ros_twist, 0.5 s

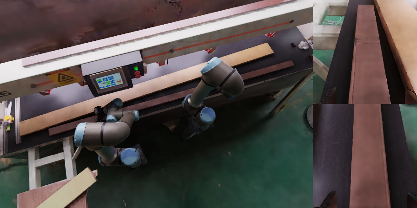R 203 -720 28, -10 -52 -85, -98 19 0, 88. L 429 469 21, 15 79 -60, 98 -19 0, 87. Camera -119 172 1387, 29 -15 -94, -46 -89 0

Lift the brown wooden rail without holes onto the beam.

right_twist: {linear: {x: -0.002, y: -0.009, z: -0.037}, angular: {x: 0.00, y: 0.00, z: 0.00}}
right_gripper: {position: 0.048}
left_twist: {linear: {x: 0.000, y: 0.000, z: -0.025}, angular: {x: 0.00, y: 0.00, z: 0.00}}
left_gripper: {position: 0.048}
